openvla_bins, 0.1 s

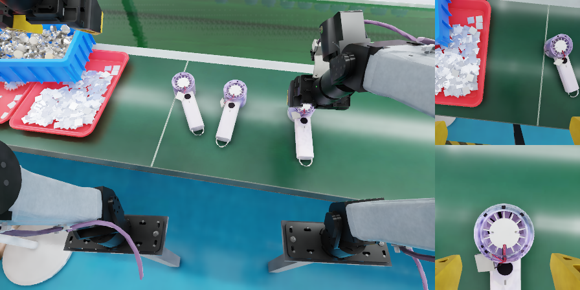R 226 -110 580, 6 2 100, 100 5 -6, 67. L -258 -201 408, 3 6 100, 100 3 -3, 90. Camera 549, -2 -51 -86

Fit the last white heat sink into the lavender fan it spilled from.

128 124 123 130 128 128 206 128 128 128 128 128 128 246
